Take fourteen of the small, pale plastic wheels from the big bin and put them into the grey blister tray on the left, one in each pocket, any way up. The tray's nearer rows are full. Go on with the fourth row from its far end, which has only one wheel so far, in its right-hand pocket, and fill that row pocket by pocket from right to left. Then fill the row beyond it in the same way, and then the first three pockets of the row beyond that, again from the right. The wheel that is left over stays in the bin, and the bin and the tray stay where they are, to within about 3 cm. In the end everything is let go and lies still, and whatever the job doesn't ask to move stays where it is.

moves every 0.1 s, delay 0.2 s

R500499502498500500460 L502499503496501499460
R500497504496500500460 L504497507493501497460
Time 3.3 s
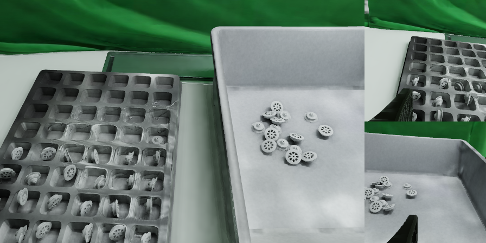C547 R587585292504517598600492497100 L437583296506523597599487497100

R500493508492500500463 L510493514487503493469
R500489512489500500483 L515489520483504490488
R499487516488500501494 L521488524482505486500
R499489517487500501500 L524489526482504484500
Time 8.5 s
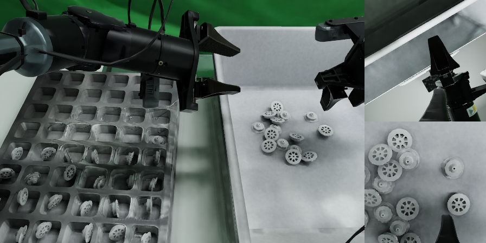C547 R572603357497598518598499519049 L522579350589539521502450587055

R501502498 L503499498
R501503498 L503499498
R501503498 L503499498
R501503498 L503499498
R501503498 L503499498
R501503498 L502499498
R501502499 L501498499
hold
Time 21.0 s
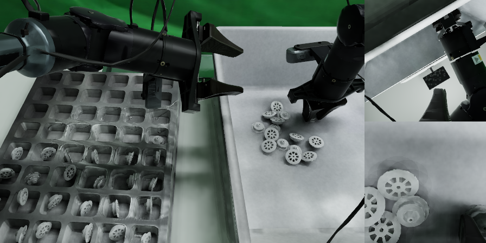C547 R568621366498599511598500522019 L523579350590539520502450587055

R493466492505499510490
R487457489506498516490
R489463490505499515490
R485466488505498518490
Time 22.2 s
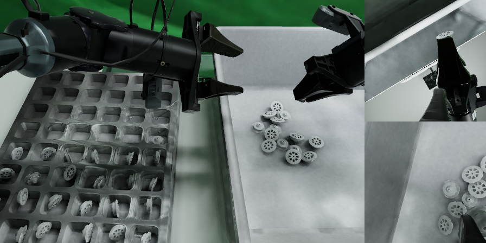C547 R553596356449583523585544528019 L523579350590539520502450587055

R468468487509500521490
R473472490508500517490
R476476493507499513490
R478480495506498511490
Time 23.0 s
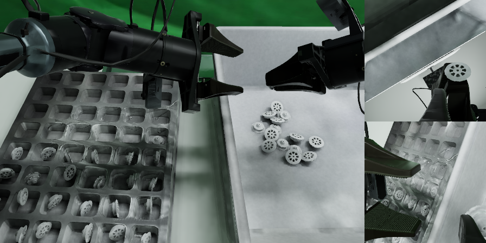C547 R537583350424558531566567536019 L523579350590539520502450587055

R492490497503499504490
R491490498503499504490
R490490499503499504490
R490490499503499504490
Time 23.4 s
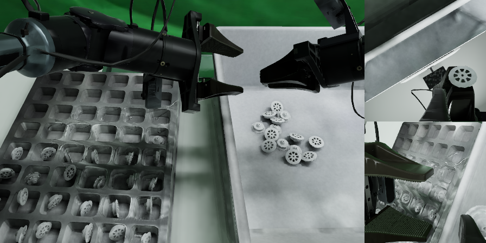C547 R534582350423555532563568537019 L523579350590539520502450587055

R493492499502499503490
R496493499502499503490
R498494499
R498494499
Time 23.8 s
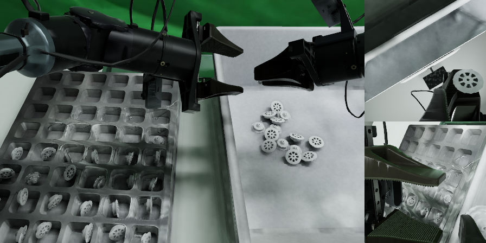C547 R532581350421553533562569538019 L523579350590539520502450587055

R498495499
R498495498
R498495498
R498495498
R498495499
R498495498
R498496498
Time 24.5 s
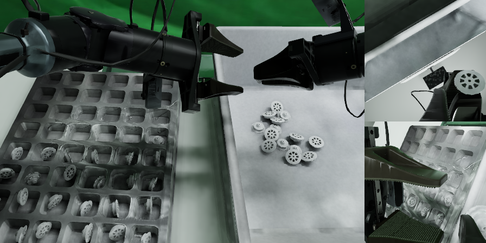C547 R532580350421552533561569539019 L523579350590539520502450587055

R498496498
R499496498
R499497498
R499497498
R498496498
R498496498
R499497498
R499497498
R499497498
R498497498 L508502501
R498496498 L514503502
R499497498 L517505502
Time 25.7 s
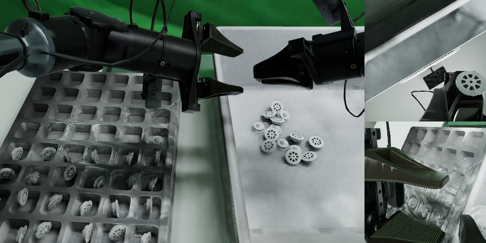C547 R532580351421551533561569539019 L523579350590538520502450587055

R499497498 L516508503
R499497498 L513508504
R499497498 L511507504
R499497498 L510506504
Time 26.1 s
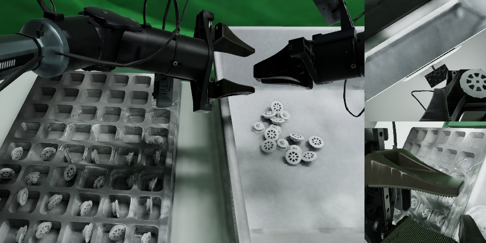C547 R532580351421551533561569539019 L528579350591538519503449586055

R499497498 L510507504
R498498497 L510507504
R498498497 L508506503
R499498498 L505506503
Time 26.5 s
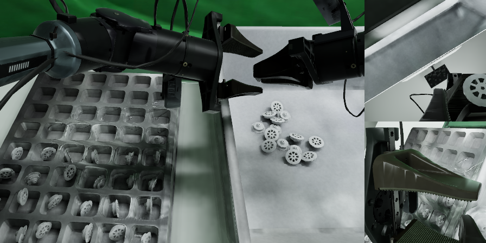C547 R532580351421551533561569539019 L531579350591538519503449586055

R500499498 L502505503
R499499498 L501505503
R499499498 L501505502
R499499498 L501505502
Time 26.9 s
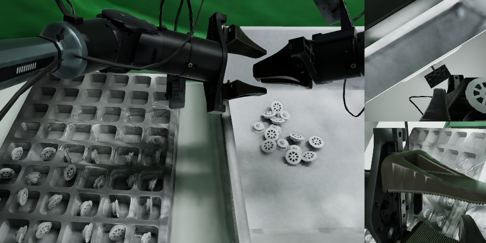C547 R531580351420551533560569540019 L532580350591538519503449586055

R500499498 L501505502
R500499498 L501505502
R500499498 L501505502
R499499498 L501505502
R499499498 L501505502
L501503501
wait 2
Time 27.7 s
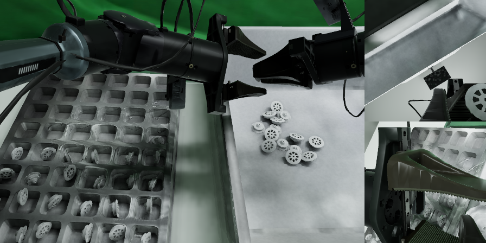C547 R531580350420551533560569540019 L532581351590538520503449586054

hold
R500500500500500500508 L500500501500500500460
R501500499 L499500501500500500460
L499500501500500500468
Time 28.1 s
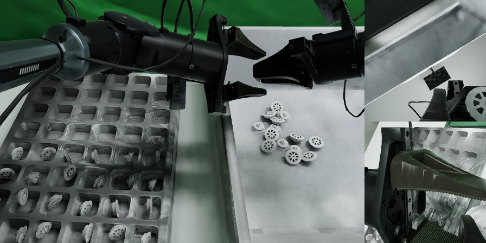C547 R531579350420551533560569540019 L532581351590539520503450586047

L499500501500500500481
L499500501500500500481
L499500501500500500481
R500500500500500500529
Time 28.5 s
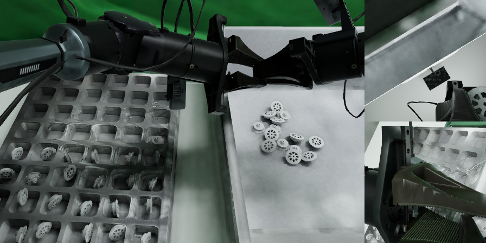C547 R531579350420551533560569540020 L532581351590539520502450586027

R500499500500500500529 L498500501
R509498498501501498516 L492498499500499500490
R517497496502502497500 L486496498499498500490
R525501497506499491500 L474494496500498504490
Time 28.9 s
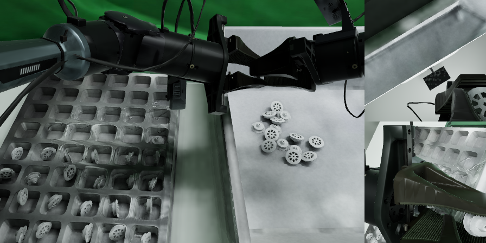C547 R531579350420550533560569540047 L532581351590539520502450586027

R530507498509495486500 L464490495502499506490
R529512499511491482500 L460491495505501510490
R526514500512489481500 L460496494505503512490
R524512501512488480500 L464501494505505513490
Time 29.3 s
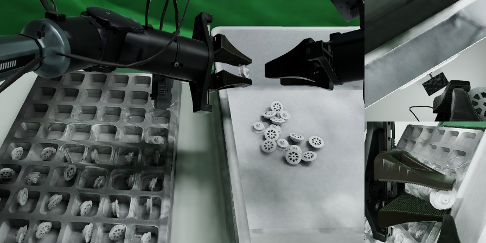C547 R538579348424555534565561546047 L525580351588542522502449586027

R522511503512488480500 L466504494504505514490
R521511504511487480500 L469505495504506514490
R521512504510487481500 L471505496504506514490
R521513504509486481500 L473504497504505514490
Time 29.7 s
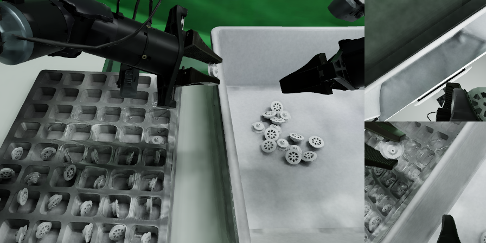C547 R544583347431566531567541561047 L514580351582553522513446583027

R520516505508486481500 L473503498504505515490
R519517505508485481500 L474502499504505515490
R519518505507485481500 L474503499504505515490
R517518505506484481500 L475504500504504515490
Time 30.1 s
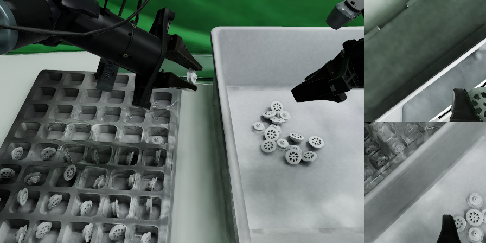C547 R549585347440575529562520576047 L506583351574564520526446580027

R517518505506484482500 L475505500503504515490
R515519505505483482500 L476505500503504515490
R515519505505483482500 L475506500502504515490
R515519505504483482500 L476508501502503515490
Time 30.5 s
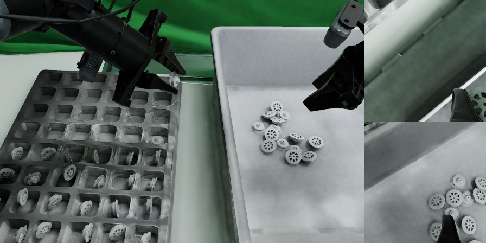C547 R554589347451583525550503587047 L499586352564575519538448577027

R515519505504483482500 L476509501501503515490
R515520505503483482500 L476512501500503516490
R514520505502482482500 L476514501500503516490
R514521505501482482500 L476517501499503516490
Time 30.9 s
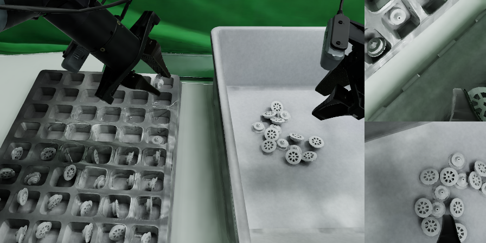C547 R558594347462590521531491595047 L492588352553583519548453574027

R513521505501482482500 L477518501498502516490
R513522505500482482500 L478519501498502516490
R512523506500481482500 L480521500498503517490
R512524506499482483500 L482522499497503516490
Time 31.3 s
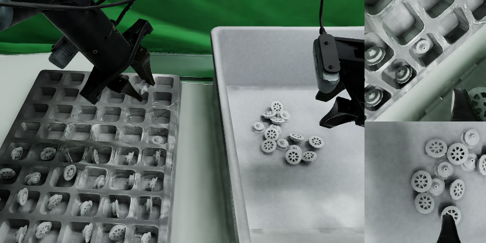C547 R561599347475596516508486599047 L485592353539591517557462573027

R511523505498483485500 L485522499496503515490
R509519505498487488500 L488517499497502511490
R507517505498490490500 L491515498497502509490
R506515505498492492500 L493513498497502507490
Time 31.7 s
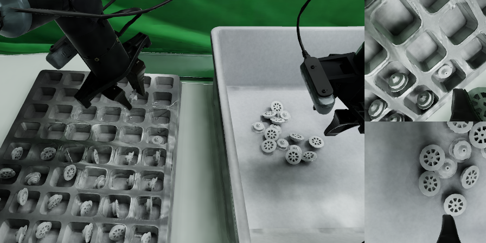C547 R564605347488599511486487598047 L480599354525596514564473572027

R505515505498493493500 L494512498497502507490
R504512505499495494500 L495509498498502505490
R503511505499497496500 L496507498498501504490
R503512505499499497500 L497506498498501503490
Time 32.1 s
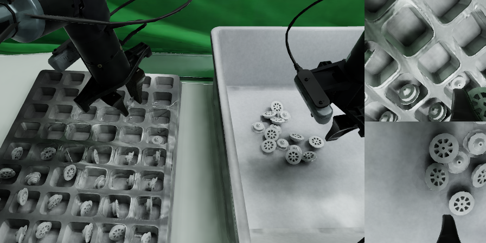C547 R565609348494600508476491597047 L479603354519597511566478572027

R503513505498500497500 L497507498498501503490
R503514505498500497500 L497507497
R503510505 L497505497
R503508504 L498503498
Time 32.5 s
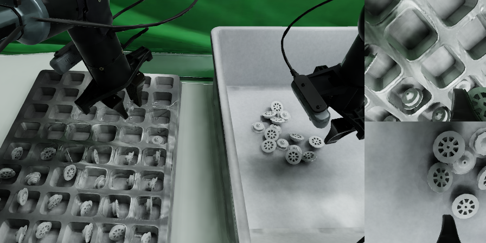C547 R565611348496600506474493596047 L479605354518598510567480572027

R503505504 L498503497
R503505504 L498503497
R503505504 L497502498
R503505504 L497502498
R503505504 L497502498
R503505504 L497502498
R502504503 L497502498
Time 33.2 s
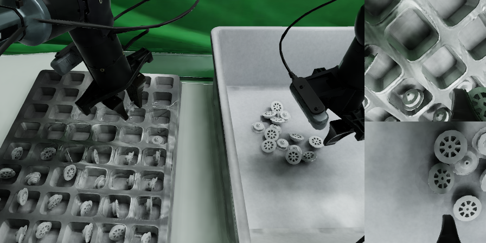C547 R565612348496600505474494596047 L479605354518598510567481572027

R501502502 L498502498
R500501502 L498502498
L498502498
L499502498
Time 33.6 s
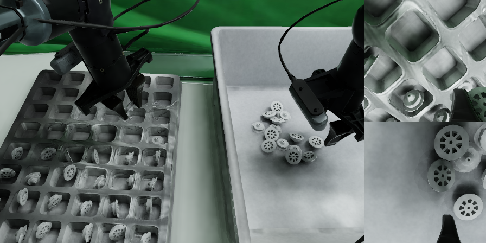C547 R566613348498600505473495596047 L478605354517598510567481571027

L499501498
L499501498
L499501498
L499501498
L499501498
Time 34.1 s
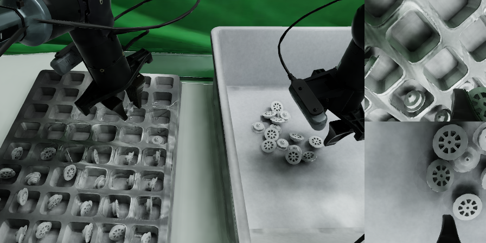C547 R566614349498600505474495596047 L478605354517598510568481571027

L499501498
L499501498
L499501498
L499501498
R500506500499500500493 L499510497
R500512499498500500493 L499517496
R500514499 L499520496
R499513499 L500518499
R499512498498500500500 L501515500
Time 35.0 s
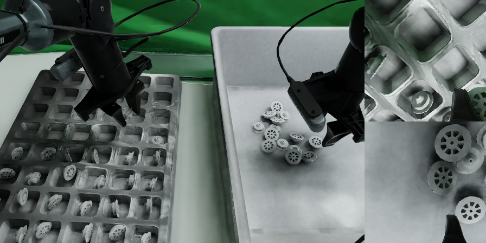C547 R566616348498600503474496596041 L478608352516598507568484572027

R499511497 L501513501
R500510497 L501511501
R500508497 L501511501
R500509497498500501500 L501510500
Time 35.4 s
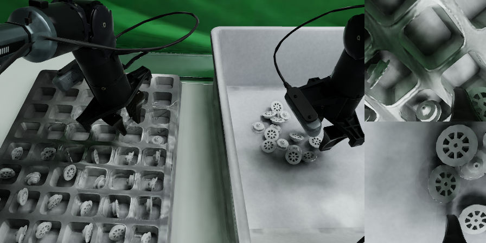C547 R566619348498600502474498596041 L477613351515599507567484572027

R500509497 L501510500
R500507497 L502508500
R499505498 L502505501
R499503498 L502502501
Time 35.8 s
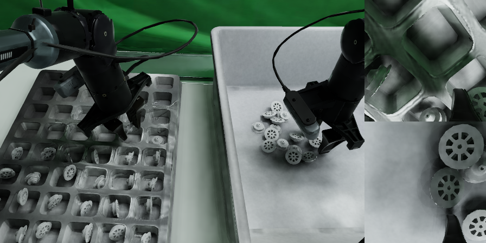C547 R566621348498600501474499596041 L477616351515599508567484572027

R499503498 L501501502
R499502498 L501501501
R499502498 L501501502
R499502498 L501502501
R499502498 L501502501
R499502498 L501501502
R499502498 L501501501
R499502498 L501501502
R499501498 L501501502
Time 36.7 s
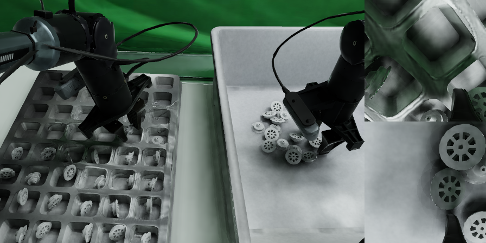C547 R566621348498600500474499596041 L477617351515599508567484572027

L501501502
L501501502
L501501502
hold
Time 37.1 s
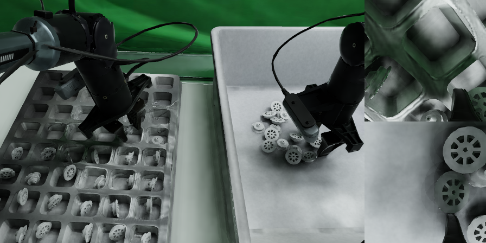C547 R565622348498600500474500596041 L477617351515599508567484572027

hold
hold
hold
hold
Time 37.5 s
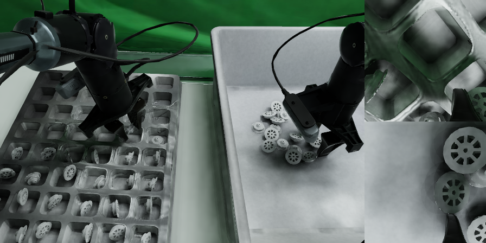C547 R565622348498600500474500596041 L477617351515598509568483571027

hold
R500499501500500500466 L500501499500499500514
R500499501500500500466 L500501499500499500511
R500499501500500500481 L500500500500499500508
R500499501500500500481
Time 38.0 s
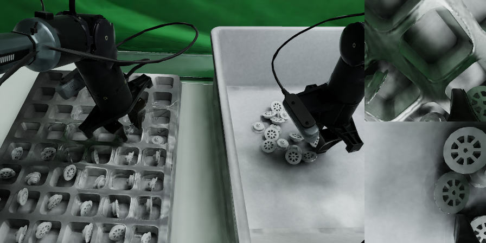C547 R565622348498600500474500596027 L477617351515598509568483571033

R500499501500500500481
hold
R500499502
R500499502
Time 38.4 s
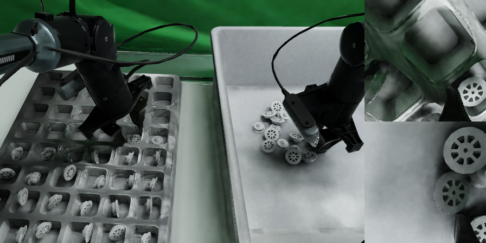C547 R565622348498600500473500596027 L477617351515598509568483571037

R500499502
hold
hold
hold
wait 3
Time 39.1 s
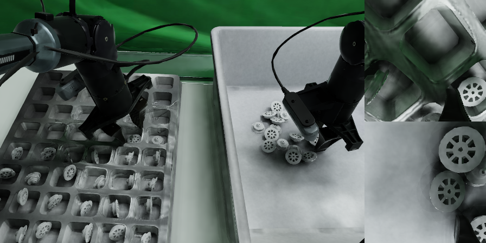C547 R565621348498600501473499596027 L477617351515598509568483572037

R500491499502501501490 L501493500501501499517
R499482499504502502490 L501487500503501498517
R497475499505508506490 L504478499504499494508
R495470499506514510490 L506471499504497490500
R494471499505519513490 L509470499504496488500
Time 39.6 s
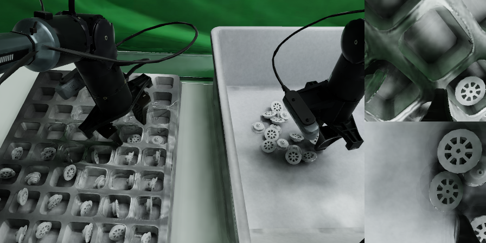C547 R565619348496600502474497597027 L478616351516598510567482572053

R492473499504520514490 L510472499503496487500
R491475500503520514490 L511474499503496486500
R490477500502520515490 L512476499502496486500
R489478500501521515490 L513477499502496485500
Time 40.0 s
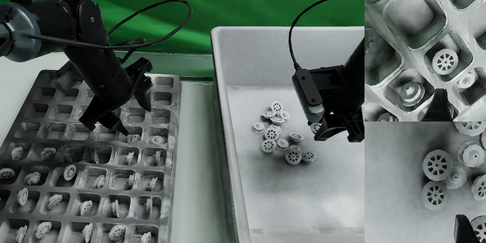C547 R562611348484599507492492599027 L481607351527595513562472574053

R489479500501521515490 L514478499502496485500
R488479501500520515490 L515479499502496486500
R488480501500520516490 L515480499502496486500
R488481501499520516490 L516481499501496486500
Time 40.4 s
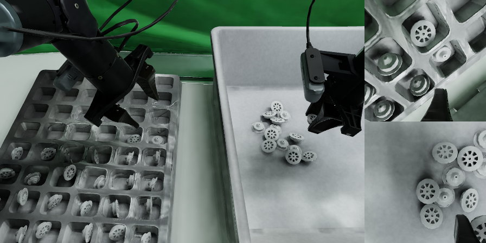C547 R558605348471595512515493599027 L486601350541590516553463576053

R487481500498520516490 L516481498501496485500
R487482500497520516490 L517482498500496485500
R487482501496520516490 L517482499500496485500
R487482501496519516490 L517482499500496486500
